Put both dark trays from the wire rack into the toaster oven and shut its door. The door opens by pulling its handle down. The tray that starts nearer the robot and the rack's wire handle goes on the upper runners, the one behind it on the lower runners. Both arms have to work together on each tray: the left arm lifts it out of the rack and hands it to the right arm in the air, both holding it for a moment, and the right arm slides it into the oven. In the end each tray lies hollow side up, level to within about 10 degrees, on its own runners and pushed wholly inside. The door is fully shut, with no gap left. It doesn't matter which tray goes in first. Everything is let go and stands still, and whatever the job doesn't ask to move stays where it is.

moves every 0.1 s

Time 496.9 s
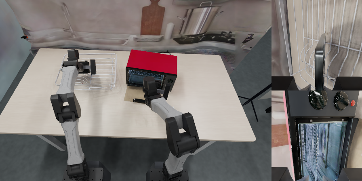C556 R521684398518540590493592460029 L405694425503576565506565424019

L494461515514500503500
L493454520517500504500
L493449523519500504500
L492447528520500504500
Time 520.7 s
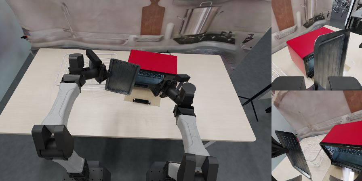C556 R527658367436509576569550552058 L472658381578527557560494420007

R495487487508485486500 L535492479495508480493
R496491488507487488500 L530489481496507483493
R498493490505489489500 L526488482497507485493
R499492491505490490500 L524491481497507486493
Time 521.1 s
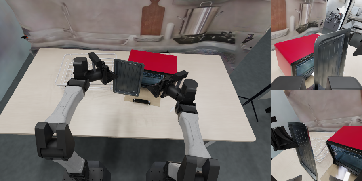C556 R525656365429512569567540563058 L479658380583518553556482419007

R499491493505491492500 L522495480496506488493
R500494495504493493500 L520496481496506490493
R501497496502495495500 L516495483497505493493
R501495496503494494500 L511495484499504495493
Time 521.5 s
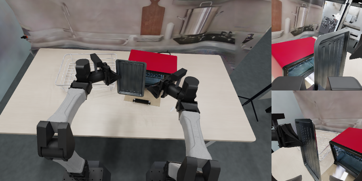C556 R525653363424514564564532570058 L484658378586511550551475418007

R500493496504493493500 L508497485499503497493
R500490496505491491500 L506500485498503498493
R500492496505491491500 L506500485497503498493
R501498497502493494500 L506500485498503499493
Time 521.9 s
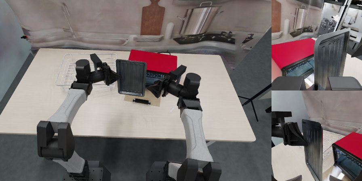C556 R524649361421516559561522576058 L485658378587509549550474417007

R501505499499496496500 L505500487498502499493
R502508500497498498500 L504498490
R502505502 L502498495
R502501503
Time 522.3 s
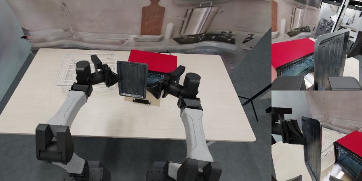C556 R524650360420518557560521577058 L486657374588509548548473417007

R502500503 L499503501
R502500503 L499503501
R502500501 L499503501
L499503501
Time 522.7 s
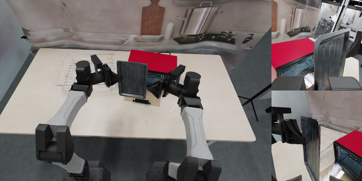C556 R524650361420519556559522578058 L486657374588509548548473417007

L499503501
L499503501
L499502501
L499502501
L499502501
R491502508501501500500 L499502501
R484503514502501500500 L500502501
R481503517503502499500
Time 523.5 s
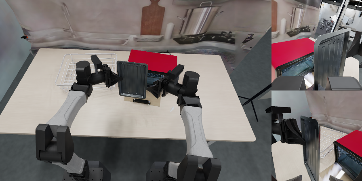C556 R522651362419519555558522578058 L486657374588509548548473417007

R481502518503503499500
R486500518503505500500 L499502501
R489498517503505500500
R493497515503505500500
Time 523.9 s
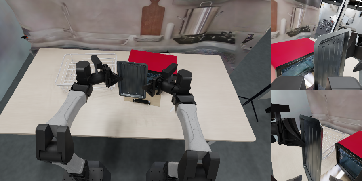C556 R518653366419520555558521579058 L486657374588509548548473417007

R493497513503505500493
R493495512503504501493
R491495512503504501500
R491496512503503501505
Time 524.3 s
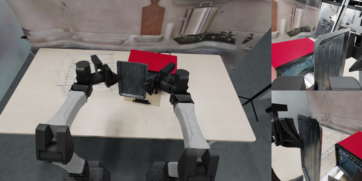C556 R516654367420520556559520578052 L486657374588509548548473417007

R491496512502503501500
R494494511503504501492
R496493509503504501492
R497493507503503501460
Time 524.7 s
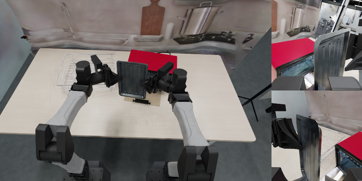C556 R515654369420520556560520578036 L486657374588509548548473417007

R497494506502503501460
R497494505502503501468
R496494504502502501490
R496494503503501501491
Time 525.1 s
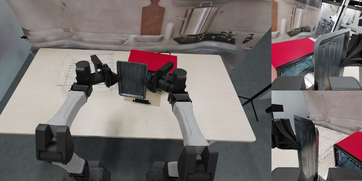C556 R515654370421520558561520576009 L486657374587509548548473417007

R497494503503500501491
R497494502503500501491
R498494501
R498494500 L502501499
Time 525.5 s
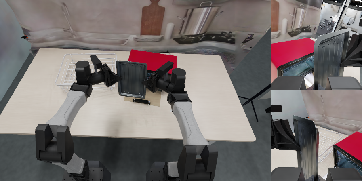C556 R514654371422520559562520576009 L485657375587509549549473417007

R498494499 L502501499
R498495499 L502501499
R498495499 L502501498
R498496498 L502502498
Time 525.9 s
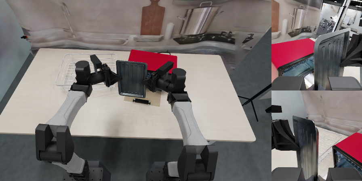C556 R514654371422519560563520576009 L485656375587509549549473417007

R498496498 L502502498
R498496498 L502502498
R498497498 L502502498
R498497498 L502502498
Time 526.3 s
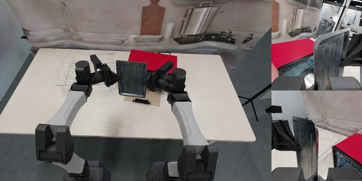C556 R514654371422519560563519576009 L485656375587509549549473417007

R498497498 L502502498
R498498497 L501502498
R498498497 L501502499
R499498497 L501502499
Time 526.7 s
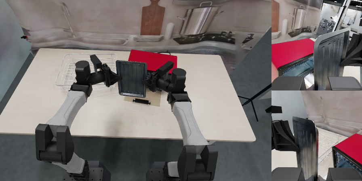C556 R514654371422519560563519576009 L485656375587509549549473417007

R499498497 L501502498
R499498497 L501502498
R499498497 L501502499
R499498497 L501502499
R499498497 L501502499499501500523
R499498497 L501502499499501500523
R499499497 L501501499499501500521
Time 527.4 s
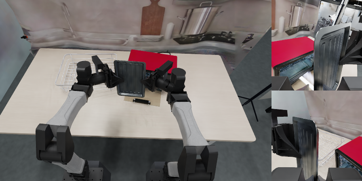C556 R512651370419515557559518579009 L487658373589510545546471416030

R505505501498502498492 L496497504
R509511504496504498492 L492495508503496500500
R509512504495504498492 L493495509503496500500
R507511504496503498492 L494495508503496500500
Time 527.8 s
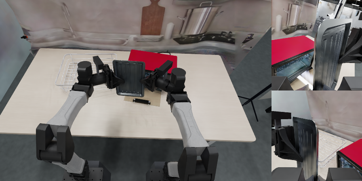C556 R512650370419515557559517579009 L488658372589510544545471416030

R506511503496503498492 L495495508503496500500
R506510503496503498492 L482493501503496500500
R505508503497503498492 L469492493503497500500
R504506504498502499492 L471492490502498500500
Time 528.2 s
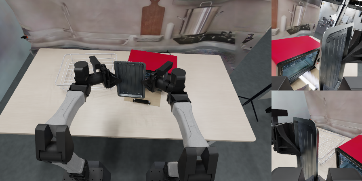C556 R513652369420518558560519577009 L482659374587510548548471418030

R502503503 L470489481502498501500
R501501503 L471485474502497503500
R501504502497506505491 L465485471501493506500
R500507501494511510491 L465486469500491508500
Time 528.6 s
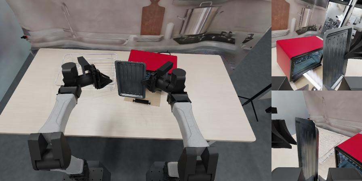C556 R514654370422518559562521575009 L470655371583512555556474421030

R500511499491516515491 L469490469498489510500
R499508496491518518491 L469493473496486511500
R498498496493520519491 L466494475495483512500
R496489497496520520491 L464492477496481513500
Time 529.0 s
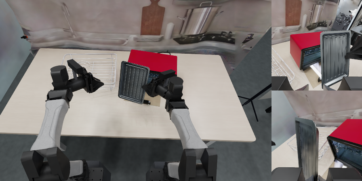C556 R515663368432519570571540558009 L460655365572522566569478431030

R496488497497520521491 L463487478497481513500
R498491497496521521491 L463484478498481514500
R499494498495521522491 L475485482499487510500
R499495498494521522491 L487489486500492507500
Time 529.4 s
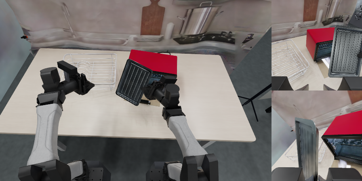C556 R514665367443517581573555540009 L449653362557531576582485445030

R499495498495522522491 L497492489500497504500
R500495497495522522491 L500492491
R501497496495522523491 L502490491
R502499497495522523491 L502488492
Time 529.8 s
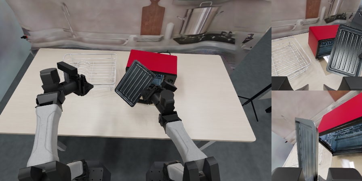C556 R513669365458518589570569519009 L448654360554534577584485447030

R503503497495523523491 L503487493503501501500
R502505497495523523491 L502488495503501501500
R503508496495523523491 L502493497
R504509496496523524491 L501499499
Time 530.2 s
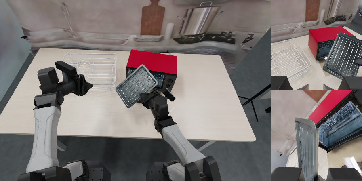C556 R513677363474524593560580496009 L448650359554532578584488446030

R505511496496524524491 L501503500
R504513496497524524491 L501503501
R504516497497524524491 L501502501
R504520497496524524491 L500502501
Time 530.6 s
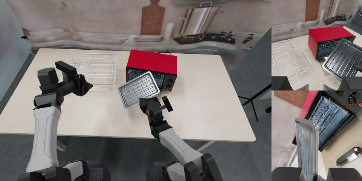C556 R512684360489529595544587478009 L448650359554533578584488446030

R504526498495524524491 L500502501
R504530497494524523491 L500502501
R504529498494523522491 L501502501
R505527499495522522491 L500502501
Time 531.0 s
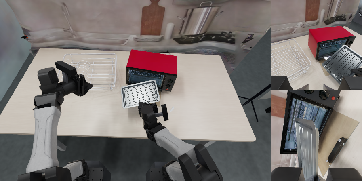C556 R512693360503536593523590464009 L448650359554533578584488446030

R505523502496520519491 L500502501
R505522504496518516491 L500502501
R504516508496514513491 L501502501
R502507511498511511491 L501502501
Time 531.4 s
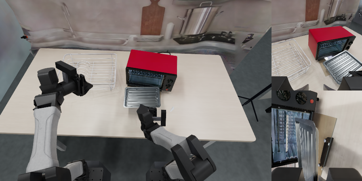C556 R513702360512544589507589455009 L448650359554533577584488446030

R499498514501508509491
R497492512503506508491
R499493512503505507491
R501495512503505506491
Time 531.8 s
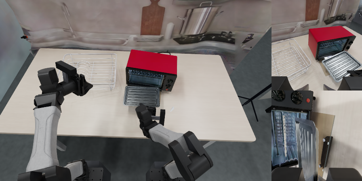C556 R512702363513545588501589454009 L448651359554533577584488447030

R501496513502505505491
R500496514502505506491
R498494512502504506491
R499494509502503505491
